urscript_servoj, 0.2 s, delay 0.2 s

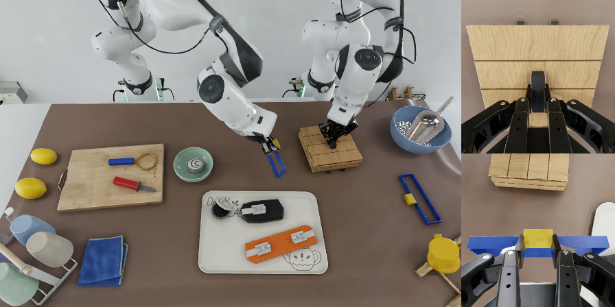R joints 39 20 -1 -100 41 128 -86, 477 116 144, -15 54 -83, 97 23 -3, 34. L joints -22 -17 8 -150 4 134 -21, 407 343 71, 0 1 -100, 13 -99 -1, 19. Camera 1044 -44 891, -58 3 -81, 3 100 1
servoj([0.6796, 0.3553, -0.0166, -1.7373, 0.7128, 2.2413, -1.5073]) # right
rq_move(157) # right
servoj([-0.3804, -0.3040, 0.1345, -2.6201, 0.0679, 2.3354, -0.3609]) # left
rq_move(200) # left

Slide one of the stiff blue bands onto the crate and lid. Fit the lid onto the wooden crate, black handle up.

servoj([0.7469, 0.4731, 0.0122, -1.6421, 0.7048, 2.3298, -1.4258]) # right
rq_move(255) # right
servoj([-0.3811, -0.2859, 0.1361, -2.6189, 0.0655, 2.3488, -0.3592]) # left
rq_move(255) # left
